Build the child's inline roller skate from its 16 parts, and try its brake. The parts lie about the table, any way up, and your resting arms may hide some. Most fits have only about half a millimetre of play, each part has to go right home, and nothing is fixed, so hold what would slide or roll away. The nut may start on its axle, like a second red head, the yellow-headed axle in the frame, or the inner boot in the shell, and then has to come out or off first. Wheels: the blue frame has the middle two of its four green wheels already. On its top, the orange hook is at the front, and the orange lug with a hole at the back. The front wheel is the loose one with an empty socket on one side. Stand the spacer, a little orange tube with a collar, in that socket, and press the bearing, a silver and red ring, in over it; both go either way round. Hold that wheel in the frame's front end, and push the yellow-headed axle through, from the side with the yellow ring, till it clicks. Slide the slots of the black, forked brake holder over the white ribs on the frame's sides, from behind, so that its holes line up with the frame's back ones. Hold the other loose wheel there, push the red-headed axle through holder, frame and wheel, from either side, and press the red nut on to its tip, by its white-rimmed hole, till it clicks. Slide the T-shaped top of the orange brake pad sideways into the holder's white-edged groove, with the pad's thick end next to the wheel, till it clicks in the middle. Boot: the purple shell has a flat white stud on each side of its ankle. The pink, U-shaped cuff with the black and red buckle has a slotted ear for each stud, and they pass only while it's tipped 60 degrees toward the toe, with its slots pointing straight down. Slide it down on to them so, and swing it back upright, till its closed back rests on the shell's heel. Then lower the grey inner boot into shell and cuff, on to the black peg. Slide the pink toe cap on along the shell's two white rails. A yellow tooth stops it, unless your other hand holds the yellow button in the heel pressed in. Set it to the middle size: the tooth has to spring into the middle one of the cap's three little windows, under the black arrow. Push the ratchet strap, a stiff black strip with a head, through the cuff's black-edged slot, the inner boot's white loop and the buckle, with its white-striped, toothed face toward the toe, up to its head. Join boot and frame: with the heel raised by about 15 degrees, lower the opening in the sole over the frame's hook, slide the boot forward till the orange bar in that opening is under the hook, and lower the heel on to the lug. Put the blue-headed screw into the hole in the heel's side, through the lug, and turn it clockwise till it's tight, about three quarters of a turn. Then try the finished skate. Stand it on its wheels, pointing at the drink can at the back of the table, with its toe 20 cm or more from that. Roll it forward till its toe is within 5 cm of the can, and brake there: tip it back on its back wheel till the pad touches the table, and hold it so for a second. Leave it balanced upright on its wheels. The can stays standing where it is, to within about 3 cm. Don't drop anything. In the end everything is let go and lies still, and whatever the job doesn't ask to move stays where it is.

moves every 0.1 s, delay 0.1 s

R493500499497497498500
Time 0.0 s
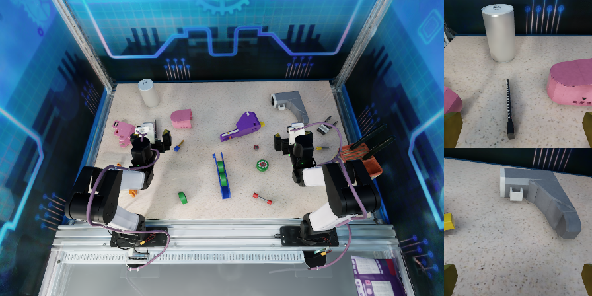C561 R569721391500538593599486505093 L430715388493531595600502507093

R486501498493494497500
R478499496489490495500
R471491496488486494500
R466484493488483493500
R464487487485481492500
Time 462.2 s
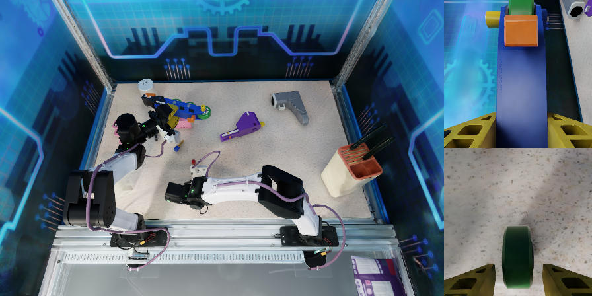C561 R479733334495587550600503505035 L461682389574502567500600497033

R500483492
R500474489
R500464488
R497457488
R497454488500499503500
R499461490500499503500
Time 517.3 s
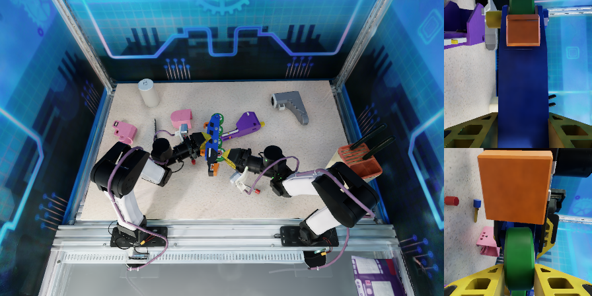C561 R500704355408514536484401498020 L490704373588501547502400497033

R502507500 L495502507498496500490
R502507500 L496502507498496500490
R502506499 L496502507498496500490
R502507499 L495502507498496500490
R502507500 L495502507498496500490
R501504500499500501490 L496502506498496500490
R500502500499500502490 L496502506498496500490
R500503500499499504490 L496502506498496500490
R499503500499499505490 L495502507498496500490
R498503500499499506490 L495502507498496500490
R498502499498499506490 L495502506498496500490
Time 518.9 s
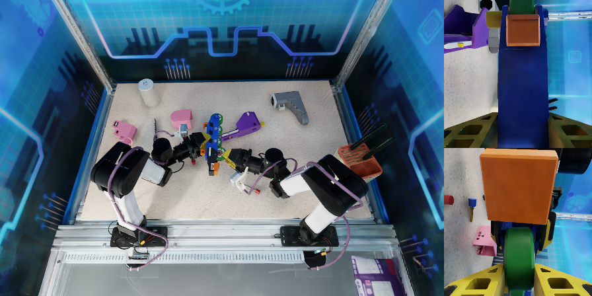C561 R500706356407507537491400497020 L489705374587502549503400499033

R496500495497496507490 L498498502
R495500495497496507490 L500498501
R493498498497498506490 L510497490502506499490
R491498497497497506490 L514496486502508500490
R490498497496497505490 L513496487502508500490
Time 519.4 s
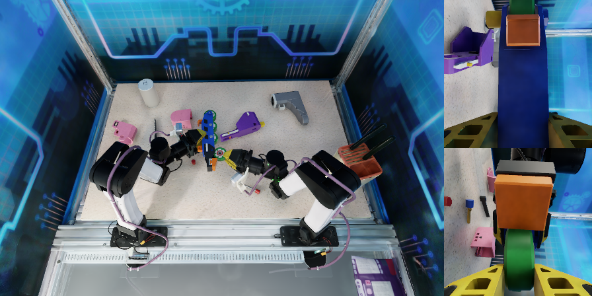C561 R501706356407504536494400496020 L485706378582503557503400501033

R489498497496497505490 L512497488502508500490
R488498497496497505490 L510496489502507500490
R489498498496498505490 L507497492502506500490
R491498500496499504490 L504497494502504500490
R491498500496499504490 L504497494502504500490
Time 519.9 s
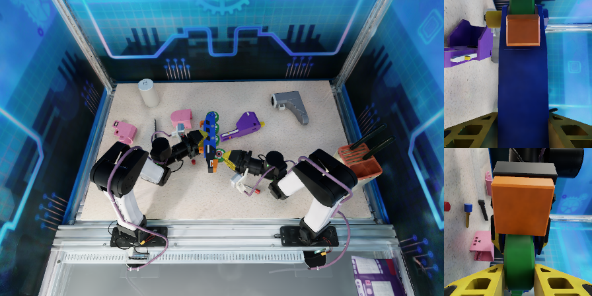C561 R500706355406502535496400496020 L487706377584503554503400501033

R491498500496499504490 L504497495502504500490
R491497500496499504490 L504497495502504499490
R492497501497499503490 L504497495501503499490
R492497501498499503490 L504497496501503499490
R492497501498499503490 L504497496
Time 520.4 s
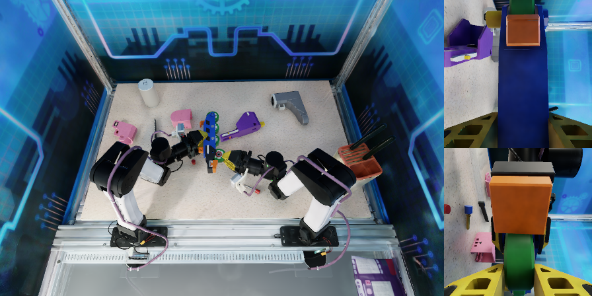C561 R500706355406502534497400498020 L487706376584503554503400501033

R492497501498499503490 L504497496
R492497501498499503490 L504497496
R492497501498499502490 L504497496
R492497501498499502490 L504497496
R492497501498499502490 L504497496
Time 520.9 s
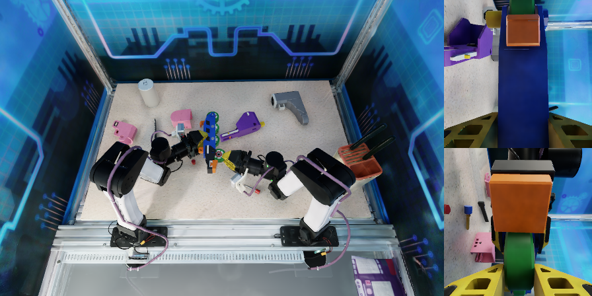C561 R500707355406502534498400498020 L487706376585503553503400501033

R492497501498499502490 L504497496
R492497501498499502490 L504497497
R492497501498499502490 L504497497
R492497501498499502490 L504497497
R492497501498499502490 L504497497
R492497501498499502490 L504497497
R492497501498499502490 L504497497
R492497501498499502490 L504497497
R492497501498499502490 L504497497
R492497501498499502490 L504497497
R492497501498499502490 L504497498
R492497501498499502490 L504497498
R492497501498499502490 L503497498
R492497501498499502490 L503497499
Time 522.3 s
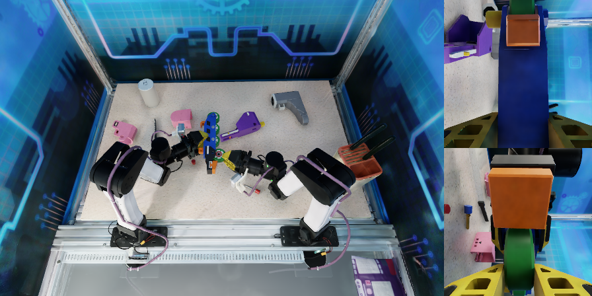C561 R500706355406502534498400498020 L487706376586503551503400500033

R492497501498499502490 L502497500
R492497501 L502497500
R493496501 L502497500
R493496501500499502490 L502497500
R494495501 L502497500
R495495501501499502490 L502497500
R496495501 L502497500
R496494501502499502490 L502497500
R496494501502499502490 L502497500
R496494501502499502490 L502497500
R496494501502499502490 L502497500
R496494501502499502490 L502498500
R496494501502499502490 L502497500
R496494501502499502490 L502498500
R496494501502499502490 L502498500
R496494501502499502490 L502498500
R496494501 L502498500
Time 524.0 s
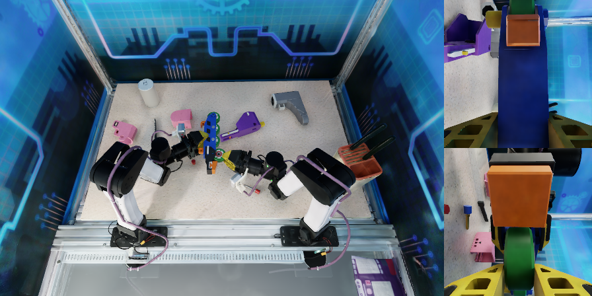C561 R500706355406501535498400498020 L487705375586502551503400500033

R496494501 L502498500
R496494501 L502498500
R496495501 L502498500
R496494501 L502498500
R496495501 L502498500
R496495501 L502498500
R496494502 L502498500
R497493503502500502490 L502498500
R497493504503501502490 L502498500
R498492505503502503490 L502498500
R497492504503501503490 L502498500
R497491503503500503490 L502498500
R496491501503499503490 L502499500
R495491499503498503490
R495491499503498503490
R495491498503497503490 L502500500
R496491499503498503490 L502500500
R496491501503499503490 L502500500
R496491501503499503490
R496492502503500503490 L502500500
R496492502503500503490
R497492502503500503490
R496492502503500503490 L502500500
R497491502503500503490 L502500500
R496492502503500503490 L502500500
R496492502503500503490 L502501500
R496492502503500503490 L502500500
R497492502503500503490 L502500499
R497492502503500503490 L502500499
R496492502503500503490 L502501499
R496492502503500503490 L502501499
R496492502503500503490 L502501499
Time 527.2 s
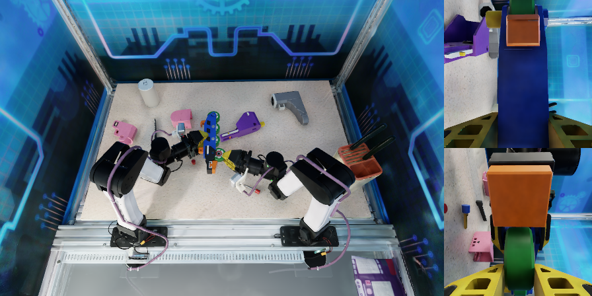C561 R500706355406500535499400498020 L487705376586502551503400499033

R496492501503500502490 L502501499
R497492501503500502490 L502501499
R496492502 L502501499
R495492502502500500490 L502501499
R495492502 L502501499
R494492502502500498490 L502501499
R493492502502500498490 L502501500
R493492503502500497490
R492492504502500497490
R491492504502500497490
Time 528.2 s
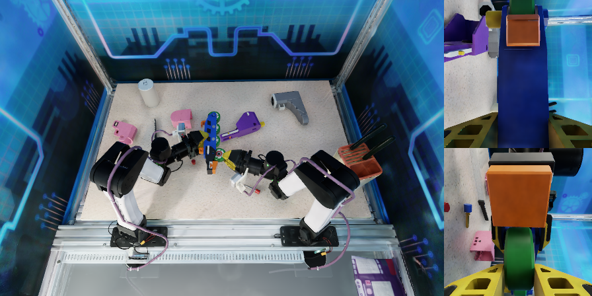C561 R500706355406503535496400498020 L488705375586501551503400499033

R491493504502500497490
R491493504502500497490
R491493504502500497490
R491493504502500496490
R493495504501500496490 L499501502
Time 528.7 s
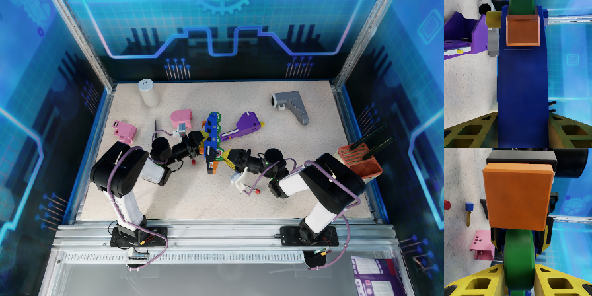C561 R499705356406507535492400497020 L488705375586501551502400499033

R493495504501500496490 L498501502
R494495504502500497490 L499501502
R494495503502500498490 L499501501
R494496503 L499501501
R494496503 L499501501
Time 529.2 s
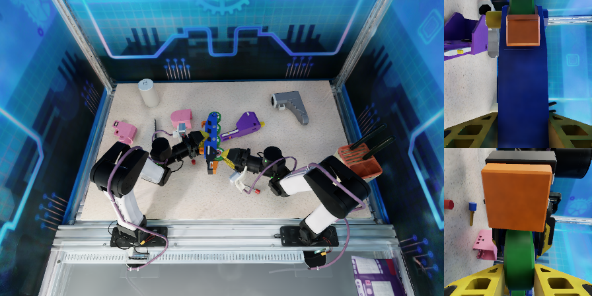C561 R499705356407509534489401498020 L488705375586501551502400499033

R494495503
R494495503 L499501501
R494496503
R494496503
R494495503
R494495503
R494496502
R494496501
R494496501
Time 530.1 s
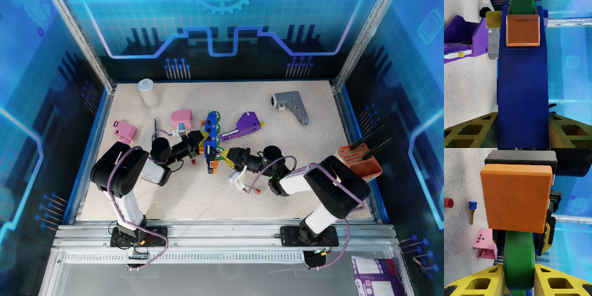C561 R499705356407510535489401498020 L488705376585501552502400499033

R494496501
R495496501
R495496501 L500501499
R494496501 L500501499
R495496501 L500501499
R495496501 L500501498
R495496501 L501501498
R493496501 L500501499
R492496501 L500501499
R491496501 L501501498
R490496500 L501501498
R490496500502499501490 L501501498
R490496500502499502490 L501501497
R490497499502498503490 L502501497
R490497499502498504490 L502501497
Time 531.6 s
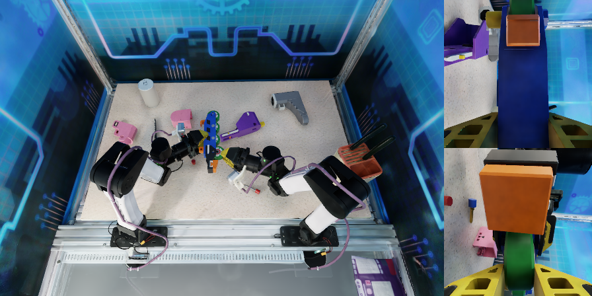C561 R499705357408510537488401497020 L487705376585501553502400499033

R490497499502497505490 L503501496
R490498498501497505490 L504501495
R490498497501497505490 L504501495499503500490
R491498496501497505490 L505501494499504500490
R491498495501496505490 L506501493499504500490
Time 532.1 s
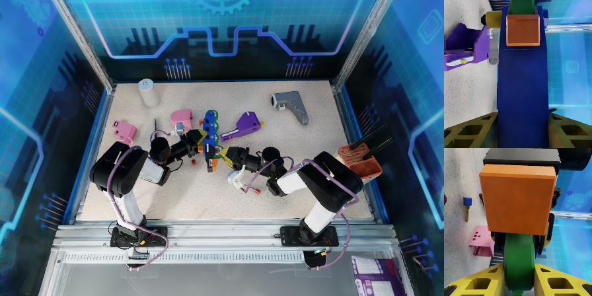C561 R498705358408506538492400496020 L486705377584501555502400499033

R491498494501496505490 L506501492499505500490
R491498494500496505490 L507501492499505500490
R491498493500496505490 L507501491499505500490
R492498493501496504490 L507501491499505500490
R492498492501496503490 L507502491499505500490
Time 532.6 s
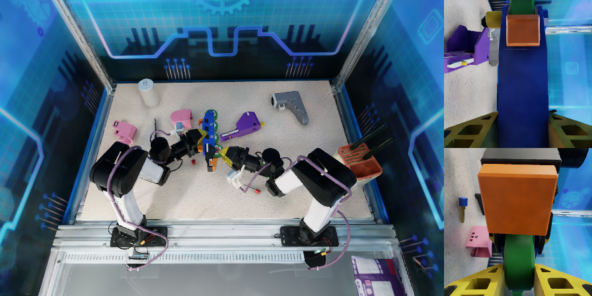C561 R497705359408502538496400496020 L486705378583501556502400499033

R492498492501496502490 L507501491499505500490
R493498492500495502490 L507501491499505500490
R493498492500495502490 L507501491499505500490
R492498492500495502490 L507501491499505500490
R493498492501495502490 L507501491500505500490
R493498492501495502490 L507501492500505500490
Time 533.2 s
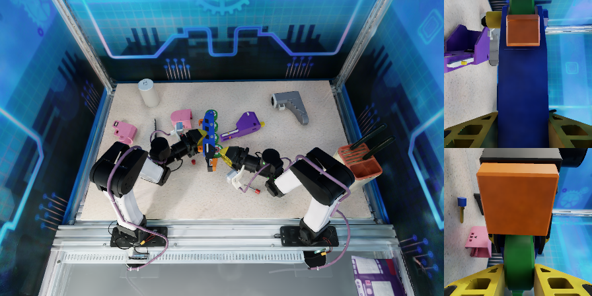C561 R497705359408502539497400496020 L486705378583501555502400499033

R493498492501495501490 L507501492500505500490
R493498491501495501490 L507501492500505500490
R493498492501495501490 L507501492500505500490
R493498492501495501490 L507501492500505500490
R493498492500495501490 L507501492500505500490
R493498492500495502490 L507501492500505500490
R493498492499495503490 L507501492500505500490
R493498492498495503490 L507501492500505500490
R493498492498495504490 L507501492500505500490
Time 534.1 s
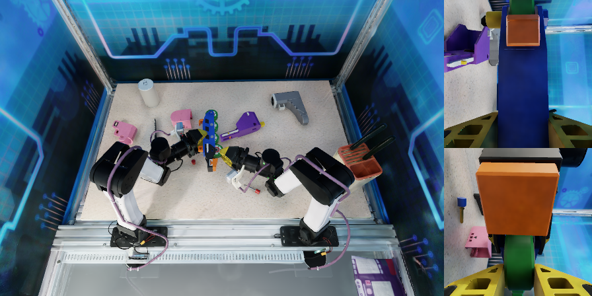C561 R497705359408501539497400497020 L486705377584501555502400499033

R494498492497495504490 L505501493500505500490
R495499493496496504490 L502501496
R497499496498497503490 L500501498
R500500500501499503490 L497501502
R502500501500500503490 L495502503
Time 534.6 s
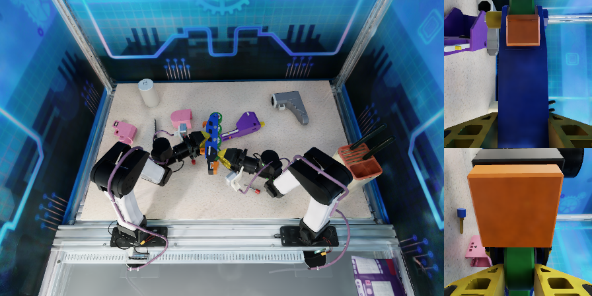C561 R495705356406500534500400498020 L489704375587501550502400500033

R502499501499500502490 L496502503
R503499502 L496502503
R503500502 L496502503
R503500502 L497502503
R503500502 L498502502
R503500502 L498502502
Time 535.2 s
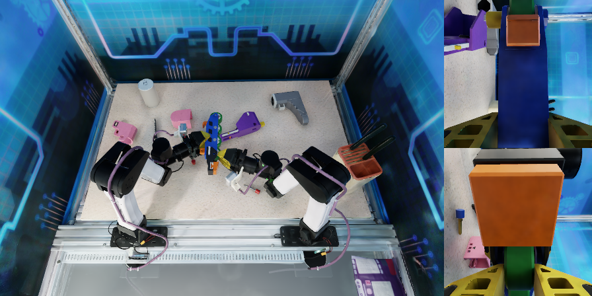C561 R495705356406499534500400497020 L489704374587501549501400499033

R503500502 L498502502
R502500501 L498502502
L498502502
L498502502
L498502502
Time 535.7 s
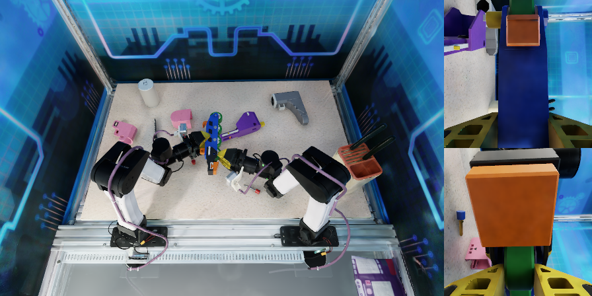C561 R495705356406499533501400499020 L489704374587500549501400498033

L498502502
L498502502
L498502501
L499502501
L499502501
L499502501
L499502501
L499502501
L500502500
L500502500
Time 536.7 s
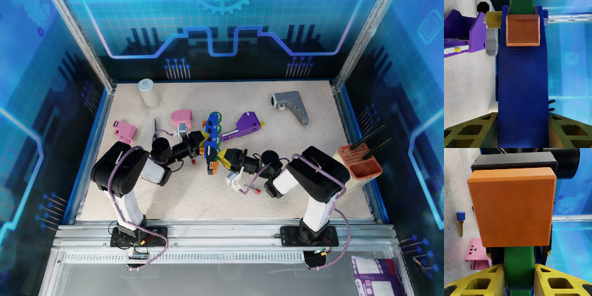C561 R495705356406499533501400499020 L488704375587500550502400498033

hold
hold
L500502499
hold
R500499500
R499499499
R499499498500499500490
R499499497
R499499497
R499499498
R499499498
R499499498
R499499498
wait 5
R499499499498499500490
R499499499500499500490
R499499499502500500490
R498499498501500500490
R499499499
R499499498
R498499498
R498498498
R498498499
R499498499
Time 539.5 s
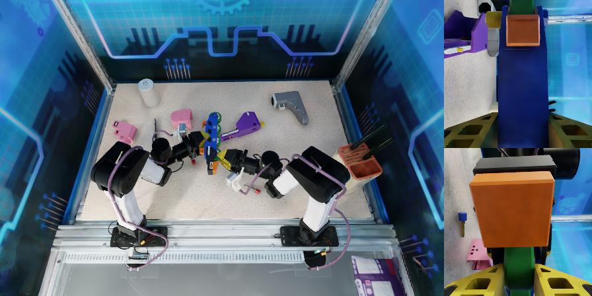C561 R495705355406499533501400500020 L488705375586501550502400499033

R499498500
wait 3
R500498501
R500498501
R500498501
R500498501
R500499501500500500509
R500501500
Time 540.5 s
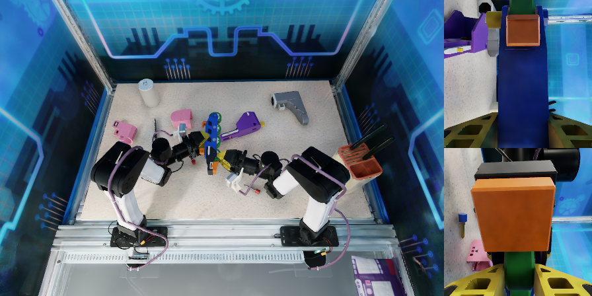C561 R495705355405499532501400500020 L488705375586501550502400499033

R500500500500500500514
hold
R500500500500500500496
R500500500500500500491
R500500500500500500495
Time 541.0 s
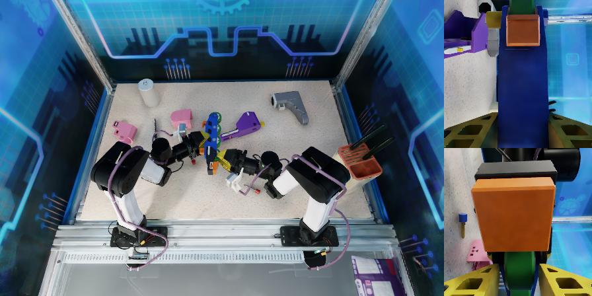C561 R495705355405499532500400500026 L488705375586501550502400499033

hold
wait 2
R500500500500500500505
R500500500500500500505
hold
hold
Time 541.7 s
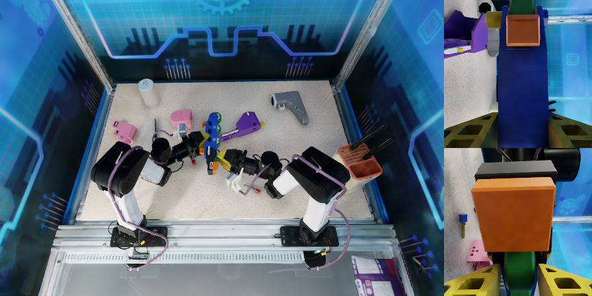C561 R495705355405499532500400500027 L488705375586501550502400499033

hold
hold
R500500500500500500505
R500500500500500500505
hold
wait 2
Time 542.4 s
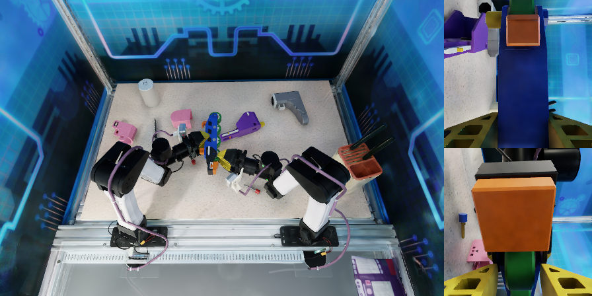C561 R495705355405499532500400500031 L488705375586501550502400499033

hold
R507500497500500500521
R514501495500500500521
R514501495500500500512
R515499495
R514497496
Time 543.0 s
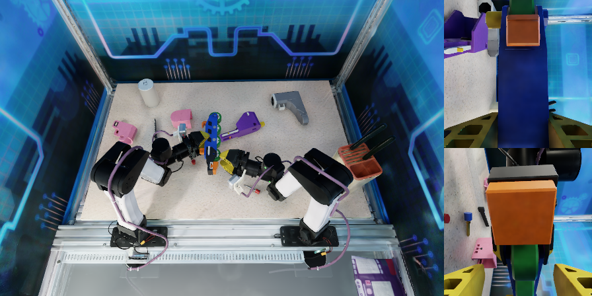C561 R498707354406501533499400501051 L488705375586501550502400499033

R515497494502498501500
R512496494502497502500
R510494493503497502500
R509494493503497502500
R510493493503497502500
